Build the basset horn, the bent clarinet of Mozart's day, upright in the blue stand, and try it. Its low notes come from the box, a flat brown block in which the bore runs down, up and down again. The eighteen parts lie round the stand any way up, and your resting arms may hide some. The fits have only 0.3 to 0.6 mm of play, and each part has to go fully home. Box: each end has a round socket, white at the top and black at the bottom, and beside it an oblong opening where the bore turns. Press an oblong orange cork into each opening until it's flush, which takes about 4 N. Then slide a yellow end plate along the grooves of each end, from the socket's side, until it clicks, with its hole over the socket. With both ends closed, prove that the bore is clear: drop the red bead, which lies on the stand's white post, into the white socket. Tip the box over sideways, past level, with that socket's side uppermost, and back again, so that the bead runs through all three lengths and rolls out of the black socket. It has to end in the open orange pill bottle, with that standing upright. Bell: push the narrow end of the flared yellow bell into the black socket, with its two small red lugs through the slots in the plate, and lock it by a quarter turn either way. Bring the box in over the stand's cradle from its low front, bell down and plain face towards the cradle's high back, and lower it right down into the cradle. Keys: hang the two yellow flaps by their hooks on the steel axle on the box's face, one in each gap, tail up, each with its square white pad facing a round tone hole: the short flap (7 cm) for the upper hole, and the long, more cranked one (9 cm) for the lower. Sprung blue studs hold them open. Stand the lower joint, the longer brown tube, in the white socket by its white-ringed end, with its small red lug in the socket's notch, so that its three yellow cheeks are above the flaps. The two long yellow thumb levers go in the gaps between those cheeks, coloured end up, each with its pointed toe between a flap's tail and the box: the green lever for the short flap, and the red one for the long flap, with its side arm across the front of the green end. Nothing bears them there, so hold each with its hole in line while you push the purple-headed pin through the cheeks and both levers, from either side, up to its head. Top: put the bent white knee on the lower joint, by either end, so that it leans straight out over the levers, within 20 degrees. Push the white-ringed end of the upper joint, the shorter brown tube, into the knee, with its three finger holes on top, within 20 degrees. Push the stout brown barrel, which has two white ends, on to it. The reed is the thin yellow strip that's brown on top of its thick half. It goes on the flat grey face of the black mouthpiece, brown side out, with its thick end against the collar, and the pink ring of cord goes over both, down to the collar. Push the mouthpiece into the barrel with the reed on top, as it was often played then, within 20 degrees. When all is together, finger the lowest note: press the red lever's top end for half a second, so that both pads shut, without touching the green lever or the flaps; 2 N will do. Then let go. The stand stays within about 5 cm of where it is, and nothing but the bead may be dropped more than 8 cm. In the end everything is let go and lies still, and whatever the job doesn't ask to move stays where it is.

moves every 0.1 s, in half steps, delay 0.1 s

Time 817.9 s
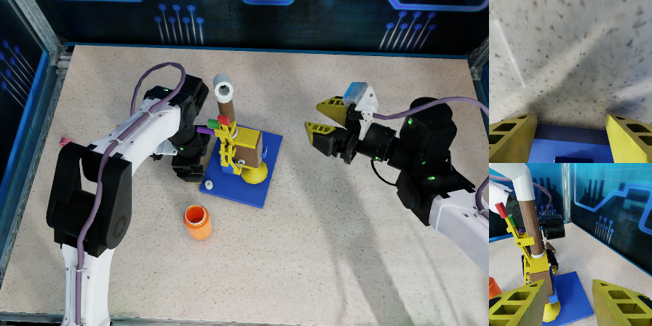C565 R535644345417517552553499585039 L481705348517598497509501600061

L591488458493494477500
L593490458492494475500
L595490457494496474500
L592492460493498472500
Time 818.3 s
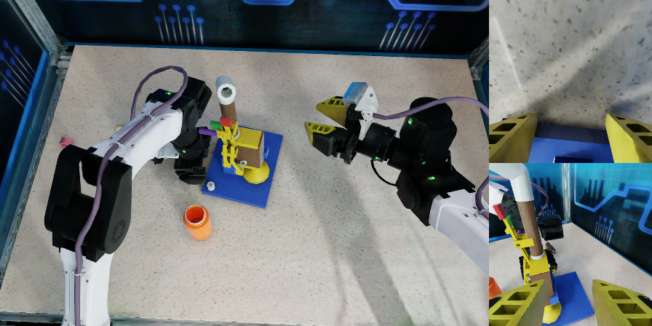C565 R535644345417517552553499585039 L482705346516599499503500600061

L591492463493502472500
L590492466493504472500
L589492468493506472500
L589494468493506472500
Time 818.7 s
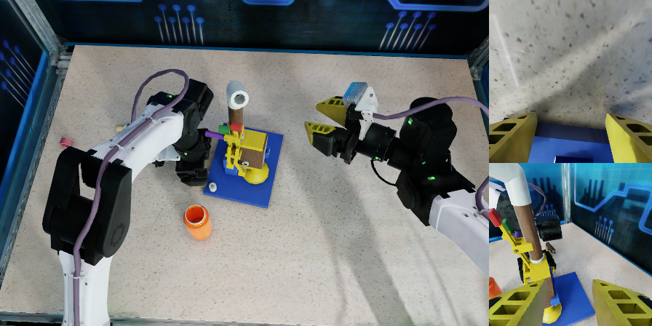C565 R535644345417517552553499585039 L482705346515599500501500600061

L587492469493506472500
L587492469493506472500
L587494469493506472500
L587492469493506472500
L587494469493506472500
L587492469493506472500
L587494469493506472500
L587494469493506472500
L500500500500500500500
hold
L505500497
L505500497
L504498500500504491500
L503496501499506485500
L503496501499508479500
L506492504500512471500
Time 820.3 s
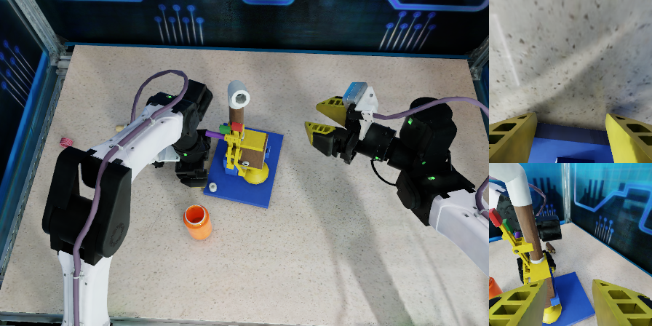C565 R535644345417517552553499585039 L482705345517599498501501600061

L509488509501514471500
L509484514505516469500
L515486513507514477500
L520490510507510483500
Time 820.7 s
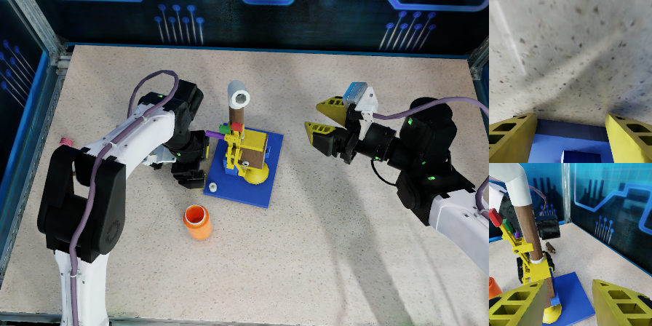C565 R535644345417517552553499585039 L483705344528596494505505600061

L523490511507508488500
L527490509506506486500
L528488507506504486500
L533488504506502484500
L535488499506500484500
L540486496506496484500
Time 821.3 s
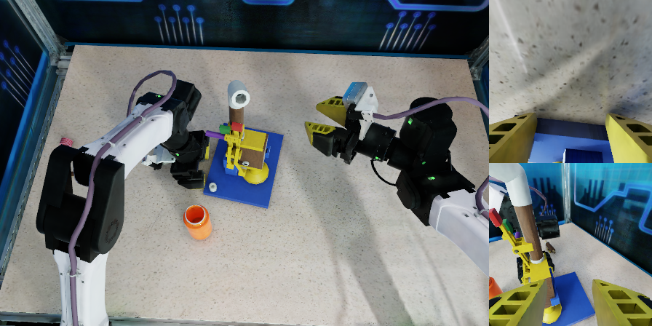C565 R535644345417517552553499585039 L483705343529595493507505600061

L543484493506494484500
L546484489506492484500
L551484486503494483500
L557484484503498483500
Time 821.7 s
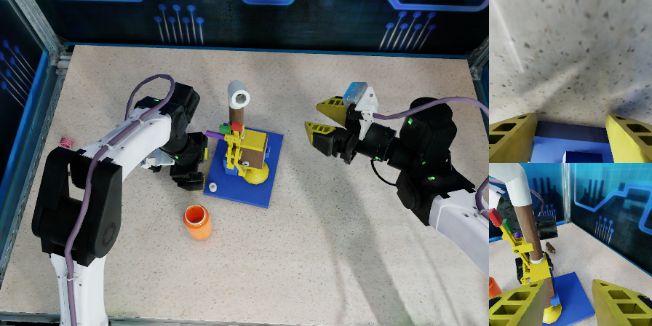C565 R535644345417517552553499585039 L482705343529596496503503600061

L562482481500500482500
L567482479500502482500
L571482477500504482500
L576482473499506480500
